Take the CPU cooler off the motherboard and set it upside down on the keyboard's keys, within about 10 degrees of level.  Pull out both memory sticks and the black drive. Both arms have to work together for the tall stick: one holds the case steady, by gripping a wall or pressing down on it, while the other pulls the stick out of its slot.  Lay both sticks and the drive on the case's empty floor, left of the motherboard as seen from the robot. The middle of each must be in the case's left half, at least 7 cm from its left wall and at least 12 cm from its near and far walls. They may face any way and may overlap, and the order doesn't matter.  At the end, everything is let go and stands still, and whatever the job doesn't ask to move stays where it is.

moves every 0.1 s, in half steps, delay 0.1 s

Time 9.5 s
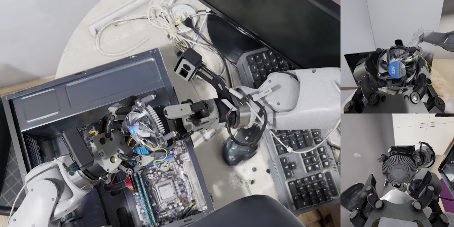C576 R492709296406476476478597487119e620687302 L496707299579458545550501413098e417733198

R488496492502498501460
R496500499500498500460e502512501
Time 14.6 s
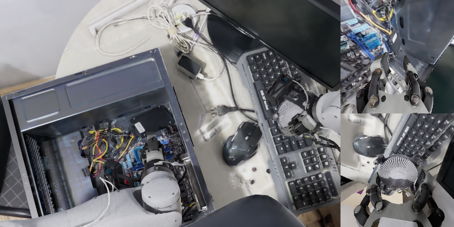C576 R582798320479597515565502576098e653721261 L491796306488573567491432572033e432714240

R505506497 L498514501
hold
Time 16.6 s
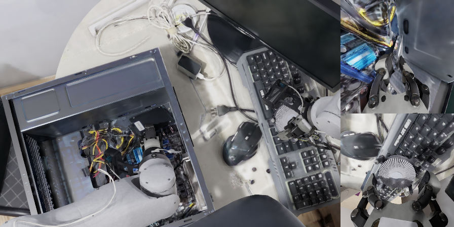C576 R583809321480597516564501577115e652721263 L489807315488572569491430571011e436720242

L501486498500500500490
L500488494498500501492
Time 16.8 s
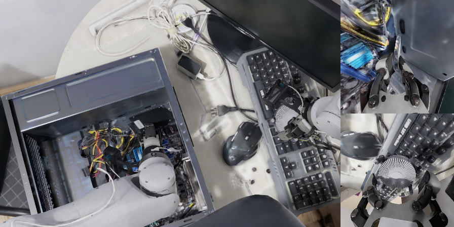C576 R583809321480597516564501577115e652721263 L489805316488571569491430571009e436719242

L502488494498500501493
L501484498498500499493
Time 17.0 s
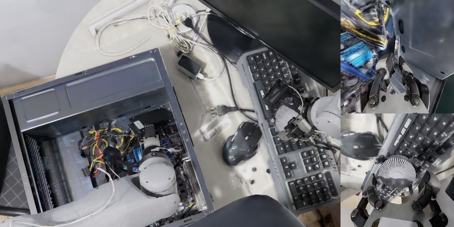C576 R583809321480597516564501577115e652721263 L489804316488571569491430571008e436719242

L498472499
L499458502
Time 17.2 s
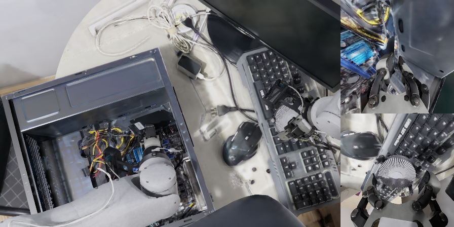C576 R583809321480597516564501577115e652721263 L489803315488572568491431572007e435718242

L501470502
L501488502
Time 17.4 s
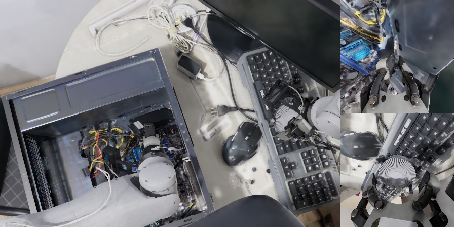C576 R583809321480597516564501577115e652721263 L489799315488572568491431572007e434716242

hold
hold
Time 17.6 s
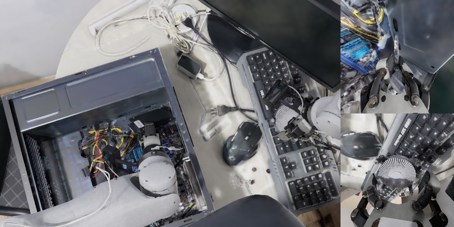C576 R583809321480597516564501577115e652721263 L489798315488572568491431571007e434715242

R500470500 L495482484491506501494
R500442500 L489464467482512503494
R499400504 L481436454474522504494
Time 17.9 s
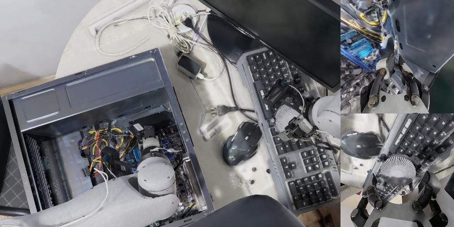C576 R583806320479597515564502577115e653720263 L488797312489576565494435575007e432713241

R498376499 L476424440465530506494
R468366509506498506494 L461428444469542507494
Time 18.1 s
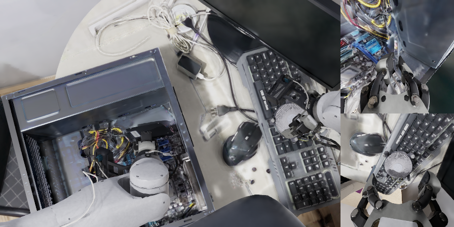C576 R583795320480597514564502577115e653720261 L486792305493583555503445584007e427706238

R441368515508494509494 L451444447474552504494
R404398525511486512482 L436468449476554503494
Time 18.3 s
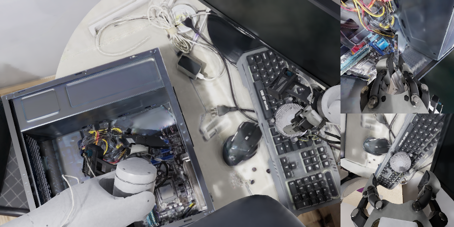C576 R579782320477596514564504577112e653719262 L483785299501589545520456587007e421697232

R377428531514482515485 L433482454481556500494
R371456525511482512476 L430490455481556500494
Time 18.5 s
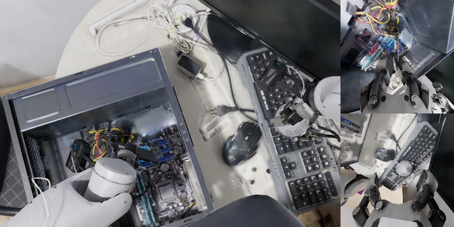C576 R566772322469594517560506580101e651709270 L477782294510593536540463584007e416691225

R374466528512482508483 L427492459481556500494
R373476524512478508475e400394588 L427492459481558500494e498438472
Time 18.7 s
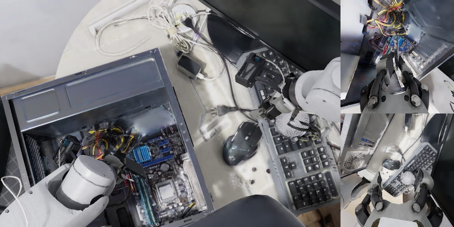C576 R552767325462591518555507583087e645691281 L471782289517595526557468576007e413688218

R364476521511478512483e399438576 L420496453479564502494e510428488
R359476517510480514475 L411506448478566504494e514442502
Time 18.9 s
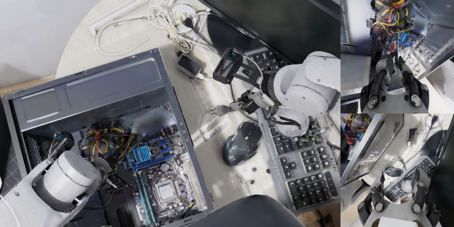C576 R539764328456588519549505587072e635681289 L466781285523596517571471565007e413684216

R356476519510480514483 L408518446476566503494e516464515
R353484515510480516474 L422550461479546502494
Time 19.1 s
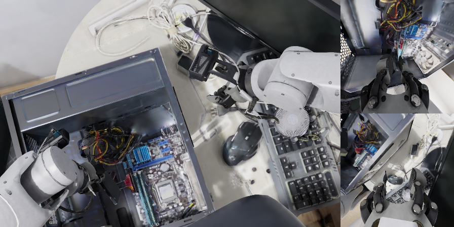C576 R524761331450584520543505590057e625677296 L459782280526596503585475547007e414679217

R351490515509480517482 L443572476484530499494
R351506507509478517474 L465574479486518498494
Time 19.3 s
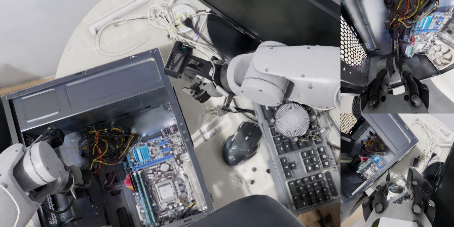C576 R509759333443580519537504593041e615676301 L452787277526596493591478534007e416679220

R350518506509480517482 L474564484490510499494
R362532499508482515478 L488544492494504500494
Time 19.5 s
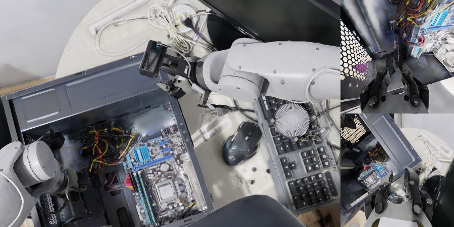C576 R494759335436575518530503595026e604678305 L448794275526596488593478530007e417683224

R373536497509482513486 L494532494
R403532495505486510485 L499518498500500500514
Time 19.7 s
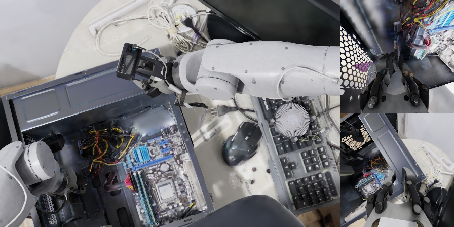C576 R481762336431570516524501597011e593681308 L447798274526596486593479529007e417685225

R428522495502490507492 L496512499500500500510
R464510495501496502500 L492510498500500500521
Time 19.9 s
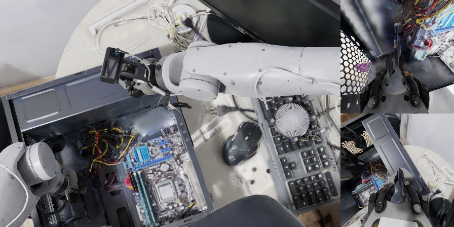C576 R472765336428568514520500598000e586684309 L447800274526595486593479529013e417686226

R487504496 L492510498500500500514
R497500497 L494508498500500500509
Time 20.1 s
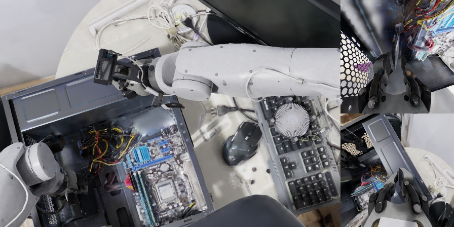C576 R469766335427567514519500598000e583686309 L447801274526595486593479529025e417687226

R497500497 L496504499
R497498497
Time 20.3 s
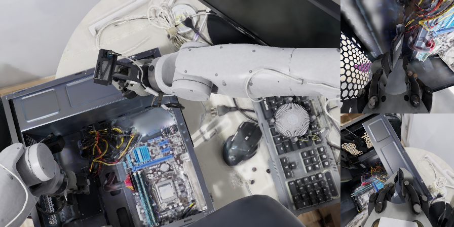C576 R469766335428567514519500598000e583686309 L447801274526595486593478529030e417687226

R497498497
hold
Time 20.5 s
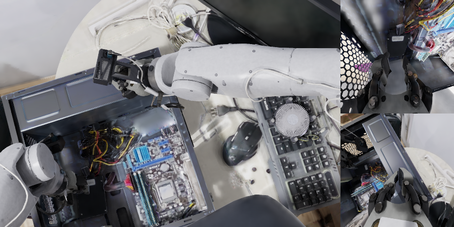C576 R469766335427567514519500598000e583686309 L447801274526595486593478529030e417687226

hold
hold
